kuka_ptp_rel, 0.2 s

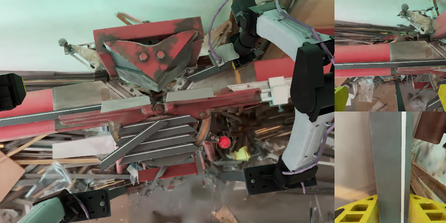R joints 7 124 87 -55 -5 -98, 390 -249 15, -3 8 -100, 96 26 -1, 27. L joints 12 76 98 -83 6 12, 272 353 326, 48 0 -87, -1 -100 -1, 94. Camera 58 24 824, 23 -3 -97, -14 -99 0

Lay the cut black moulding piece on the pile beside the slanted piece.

R: PTP_REL {A1 -2.36, A2 -2.64, A3 0.44, A4 -3.69, A5 0.06, A6 -2.23}
R: GRIP(0.0)
